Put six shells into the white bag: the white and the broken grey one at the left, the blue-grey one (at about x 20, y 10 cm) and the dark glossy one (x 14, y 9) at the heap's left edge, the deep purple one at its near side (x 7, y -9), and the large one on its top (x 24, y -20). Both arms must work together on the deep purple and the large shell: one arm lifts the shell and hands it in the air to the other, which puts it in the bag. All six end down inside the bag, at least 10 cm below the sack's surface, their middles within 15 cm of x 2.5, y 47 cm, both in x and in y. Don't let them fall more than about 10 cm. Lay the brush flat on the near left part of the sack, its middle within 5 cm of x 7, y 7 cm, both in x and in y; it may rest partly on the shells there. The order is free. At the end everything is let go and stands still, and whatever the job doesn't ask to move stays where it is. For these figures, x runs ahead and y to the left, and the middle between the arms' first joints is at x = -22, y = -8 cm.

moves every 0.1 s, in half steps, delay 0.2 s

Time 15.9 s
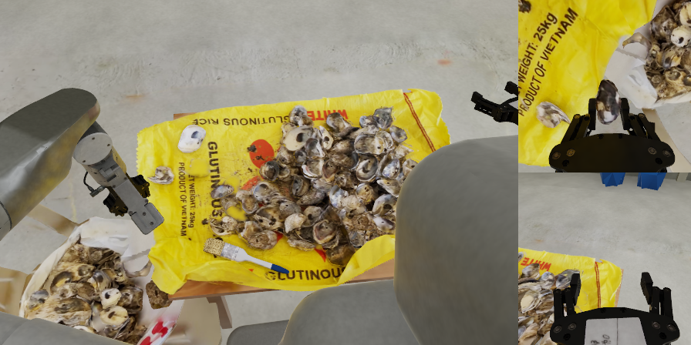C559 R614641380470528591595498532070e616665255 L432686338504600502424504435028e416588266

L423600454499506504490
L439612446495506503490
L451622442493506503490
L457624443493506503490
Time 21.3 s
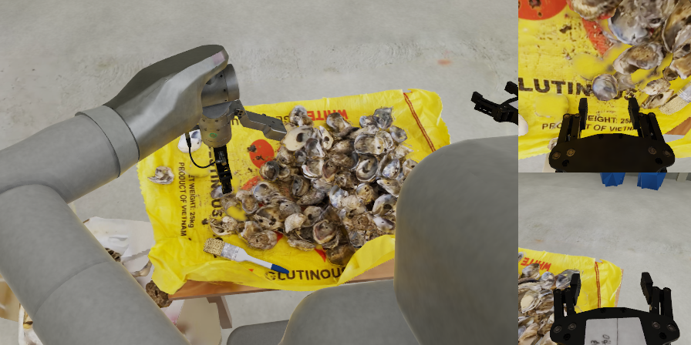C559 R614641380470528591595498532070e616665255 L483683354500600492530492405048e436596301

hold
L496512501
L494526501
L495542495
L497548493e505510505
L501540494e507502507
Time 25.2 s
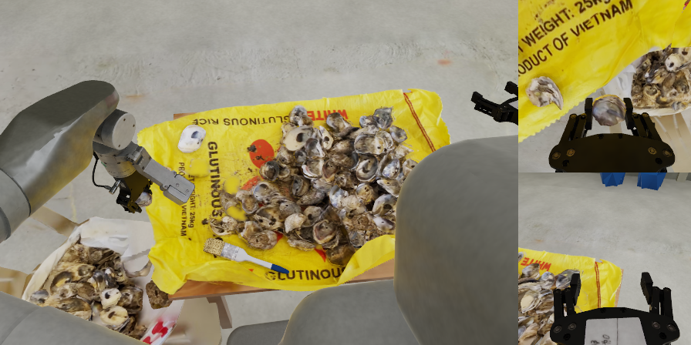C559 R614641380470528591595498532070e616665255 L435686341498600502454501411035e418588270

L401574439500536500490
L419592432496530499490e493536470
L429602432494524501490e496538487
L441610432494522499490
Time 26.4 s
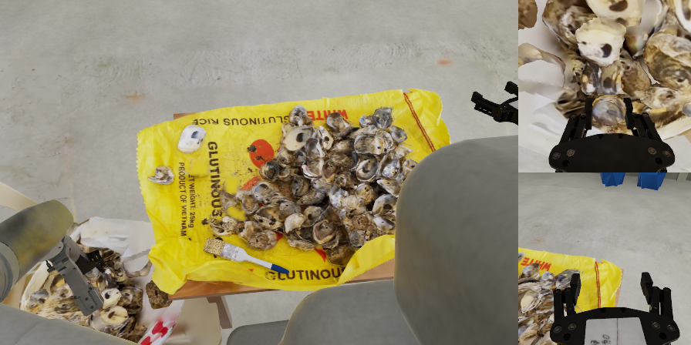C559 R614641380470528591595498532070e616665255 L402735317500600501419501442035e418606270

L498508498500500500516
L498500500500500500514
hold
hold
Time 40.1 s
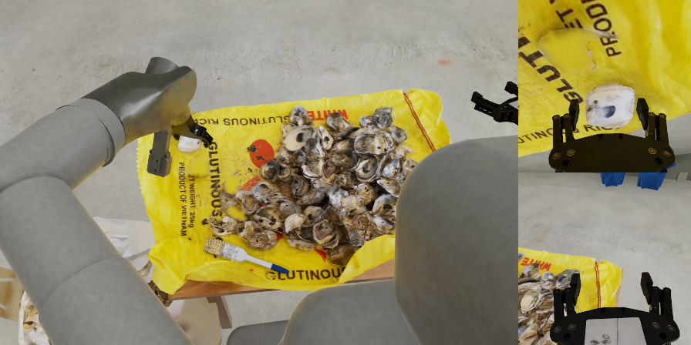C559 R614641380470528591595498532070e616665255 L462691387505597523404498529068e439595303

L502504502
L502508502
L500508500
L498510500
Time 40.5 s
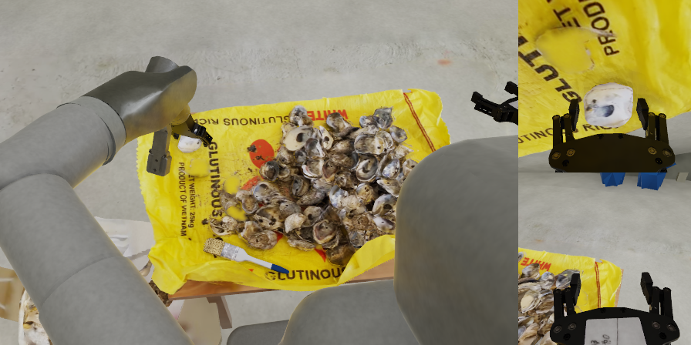C559 R614641380470528591595498532070e616665255 L462691388505597524404498529068e439595303

L500512500
L500512498e509492508
L500500500
L500500500500500500500
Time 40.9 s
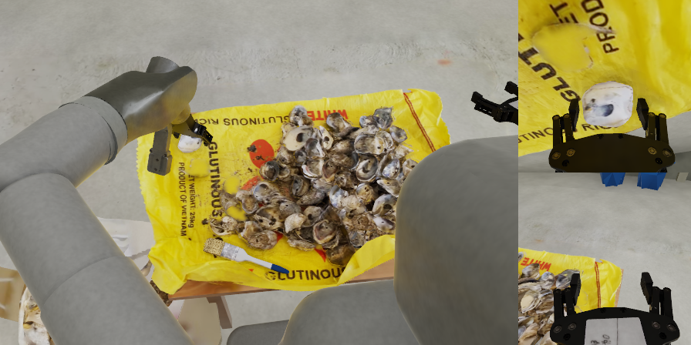C559 R614641380470528591595498532070e616665255 L462692389505597525404498529069e440595304

hold
hold
L500502498500500500460
L500502498500500500460
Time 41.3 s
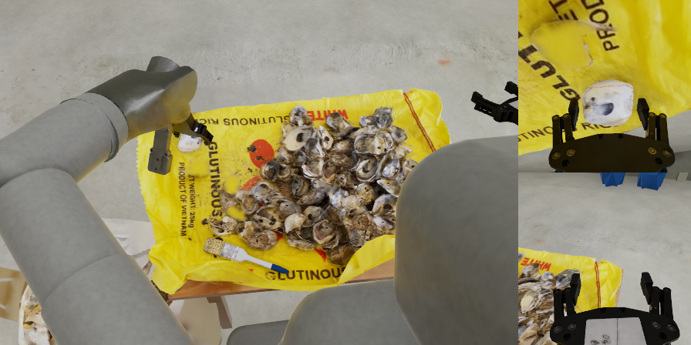C559 R614641380470528591595498532070e616665255 L462692389505597525404498529069e441593304

L503504496498500500460
L505504497498500500460
L505504497498500500460
L503504496500500500460
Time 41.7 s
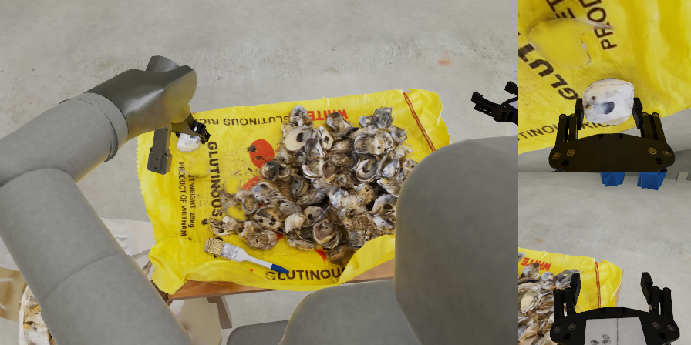C559 R614641380470528591595498532070e616665255 L462691390505597525404497528056e440593304

L501504496
L501504496
L501504496
L501504496
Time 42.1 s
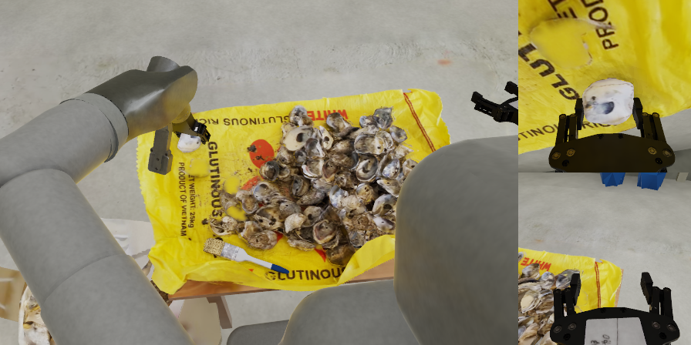C559 R614641380470528591595498532070e617664256 L462691390505597525404497528056e440593304

L501504496
L501504496
L501504496
L501504496
R486502498495494495500 L501484496
R474504495490488488500 L501464496
R448504493482474476500 L479434482498492500490
R428508491474466467500 L460416464498482498490
R419508489471460460500 L433448433496470497490
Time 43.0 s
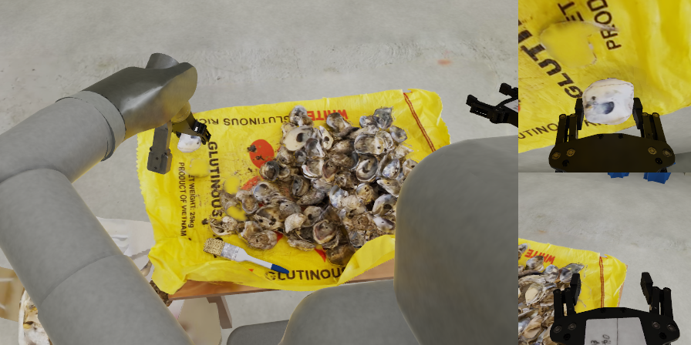C559 R608642378464538585591494541070e625660260 L461686386505597523404498527056e437591301

R415510489469458460500 L419486410492464499490e437478423
R418512491467458459500 L409508394490462498490e442486418
R418514491467458457500 L409508396490462498490
R425520490467460457500 L409512396490462498490
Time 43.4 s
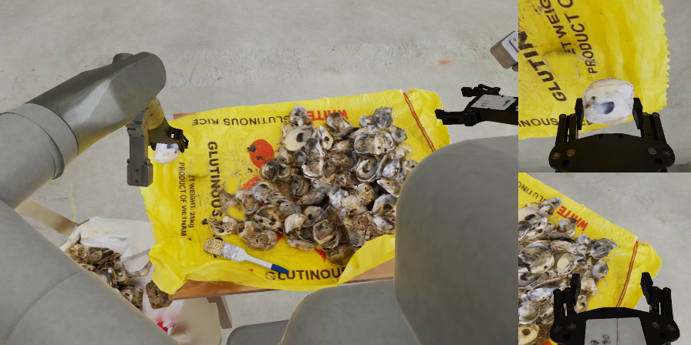C559 R590646375455567560571486569070e645644275 L447681369502598518400501503056e426587287

R438528493468464454500e542278628 L411516396492462499490
R441544491463460448500e487304638 L413526397492464499490
R441556491458456442500e440324652 L415534397490466498490
R446560494460456442500e413344645 L416542401490470498490
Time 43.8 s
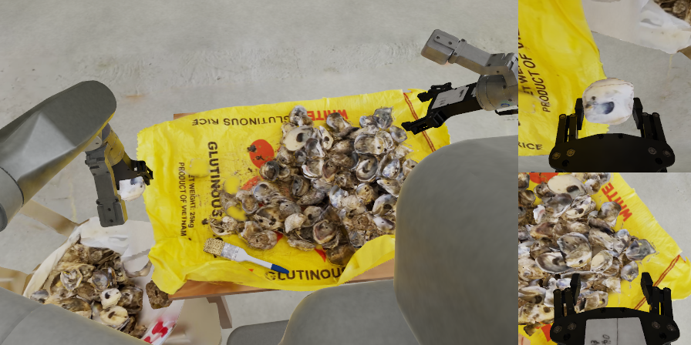C559 R574650372458583535548488587070e653617296 L430685348499599511403502477056e418588271

R455556500465456445500e395360629 L418548404490472498490
R474540508478468455500e408392593 L420560404490476500490
R488520512489482472500e431428555 L417568406490478500490e493528450
R494506509496494489500 L421576406490482498490e496526465
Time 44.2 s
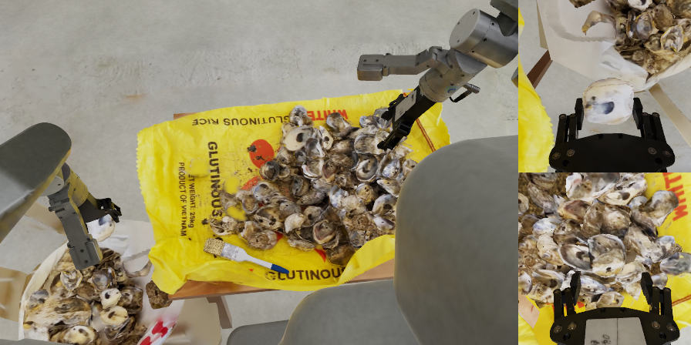C559 R564661370478597506521499598070e642599314 L414695329499600504409501459056e414592258

R499500504 L423580409490482498490
L423582409490484500490
Re496478501 L421582408487484502490
Re496474501 L433582421489488502490
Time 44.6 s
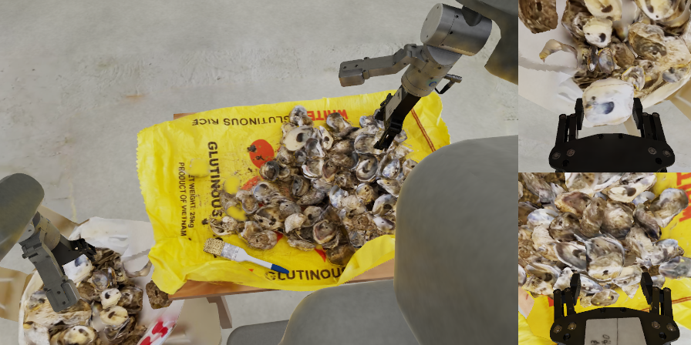C559 R563662371483598504519500598070e636592319 L400711311501600498414500449056e414596254

R503498505 L444582437491492503490
L465580459493496503490
L478576476495498503490e511550539
L490560488e511548526
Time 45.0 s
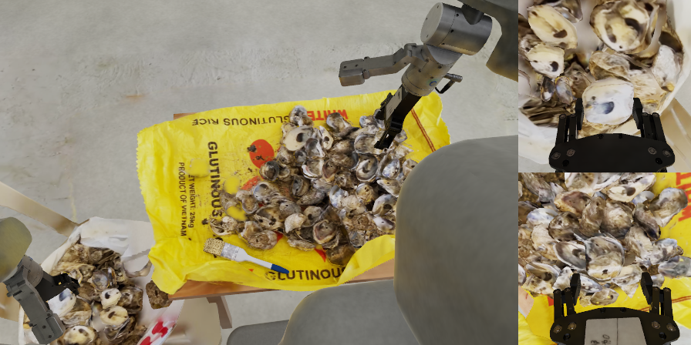C559 R563662371483598504519500598070e636589319 L390727299501600494418497443056e415600259

Re496476499 L495546493
Re496478499 L496522499498500500514
R503498505 L495506503500500500514
L497502504500500502512
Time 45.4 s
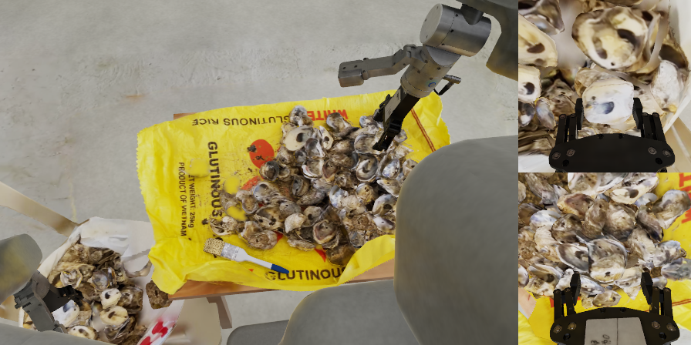C559 R563662370483598503519500598070e635588319 L389736298502600492418497443057e416607264

R499502496 L496500501
hold
hold
hold
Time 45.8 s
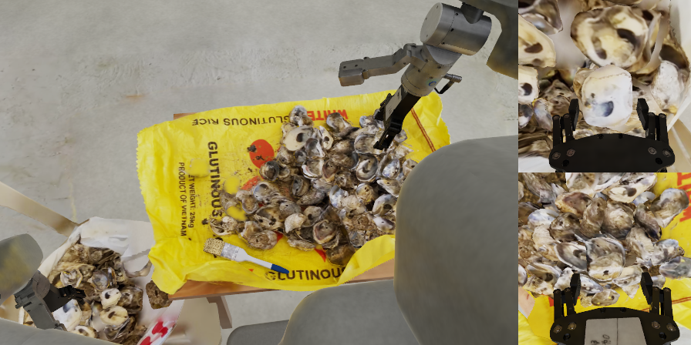C559 R563662371483598503519500598070e635587319 L389737298501600492418496443068e417607265

hold
hold
hold
hold
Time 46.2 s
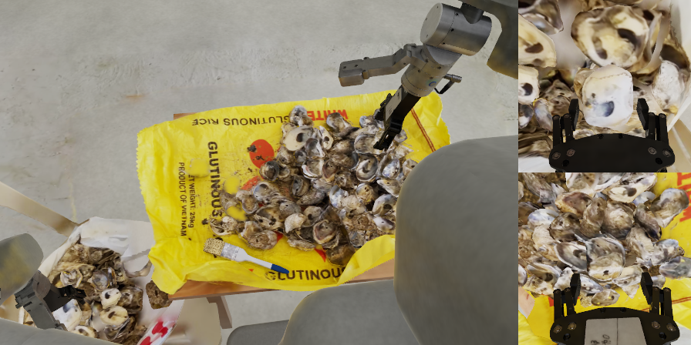C559 R563662371483598503519500598070e635587319 L389737298501600492418496443068e416606264

R496512499 L498480502
R490524498 L500462502
R487540496 L506428509
R487548496 L513404517504500499500
R490544498 L533398551509500497476
R492534499e489506506 L552406572511500498476
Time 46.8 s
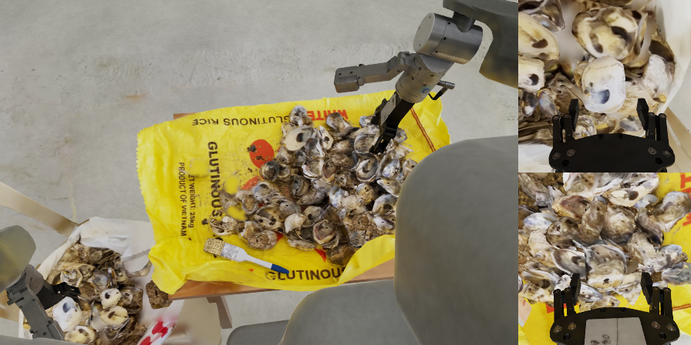C559 R562668371483598504519499598070e634590320 L389724298500600491418495443068e415601258

R494524499e491498504 L568418594513500498483
R500520502 L570426594513500498500
R498512502 L572432594510502500500
R498510500 L570436594510502500500
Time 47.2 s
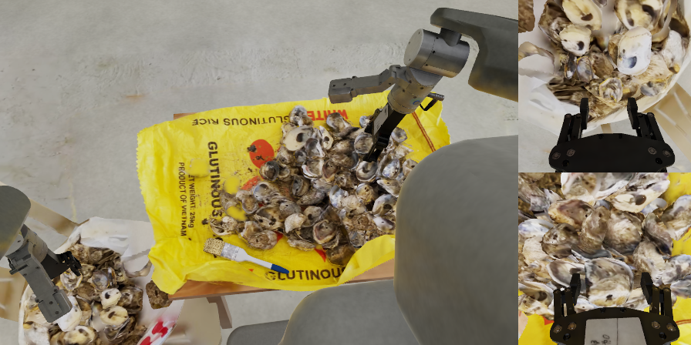C559 R560673371483598504519500598070e633591321 L400707313500600497419498441045e414597253

R498508498500500500460 L562444582510502500500
R500504500500500500460 L551452566508502499500e503506519
R500502498498500500460e493484503 L537468545e502508513
R500502498498500500460e493480503 L527482529
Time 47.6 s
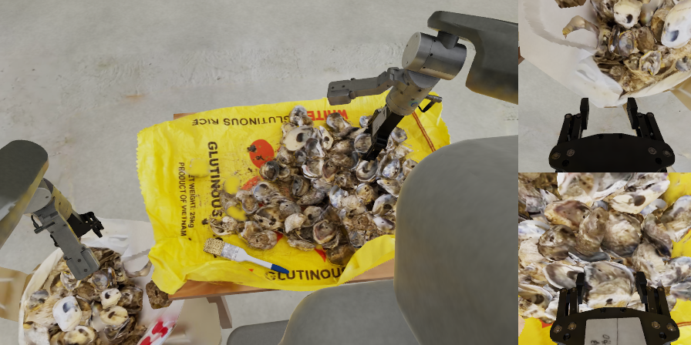C559 R560675371483598504519499598053e632591321 L411696329499600503419501442045e414596256

R502502500500500498460 L514494511
R502502500500500500460 L505496505
hold
hold
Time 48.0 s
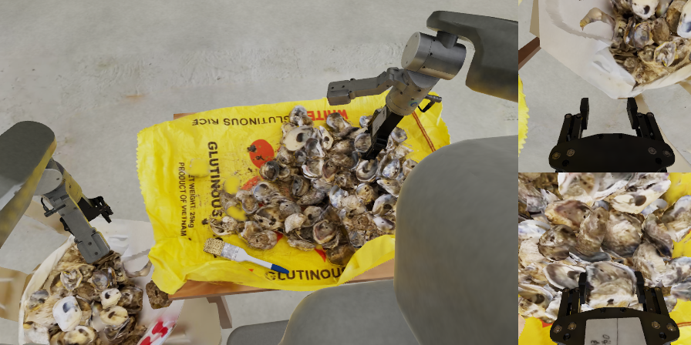C559 R560675371483598504519499598053e632590321 L415694333500600504418502442045e414597258

R500486498 L513484506503502496500
R500470500 L523468510505502493500
R486436499501496504490 L545436522508502487500
R474412497500492510490 L562412529511502482500
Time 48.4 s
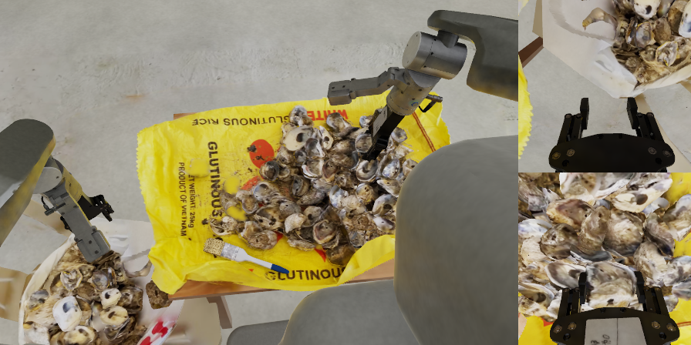C559 R560673370483599503519501598053e632588321 L417691334502600505418505443045e414596257

R438428493497478526490 L584402540516504479500
R409456488497468540490 L595408538516504477500
R398486479494464544490 L610424534517506475500
R397502475492464543490 L616436531517506475500
